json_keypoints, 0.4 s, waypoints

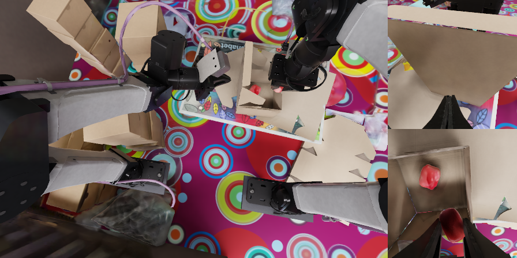R 303 -170 314, 2 -1 -100, -11 -99 1, 22. L 298 -19 329, 29 -87 -40, -95 -33 1, 0. Camera 62 2 756, 19 10 -98, 16 -98 -8
{"right": {"points": [300.6, -168.5, 434.1, 305.3, -149.4, 313.9, 300.7, -190.6, 314.4]}, "left": {"points": [263.0, 85.0, 377.3, 288.7, -22.4, 329.5, 307.6, -15.9, 329.2]}}

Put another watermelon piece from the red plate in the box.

{"right": {"points": [293.1, -156.4, 430.7, 303.4, -140.9, 310.5, 295.8, -179.7, 311.3]}, "left": {"points": [263.1, 84.9, 377.3, 288.8, -22.5, 329.4, 307.7, -16.0, 329.0]}}
